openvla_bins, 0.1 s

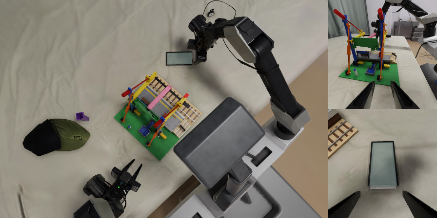R 147 -251 1083, -22 21 95, 4 -97 22, 74. L -107 217 901, 46 -58 67, 84 53 -12, 29. Camera 1060, 0 -21 -98

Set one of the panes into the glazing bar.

128 128 130 128 128 128 200 128 128 128 128 128 128 77
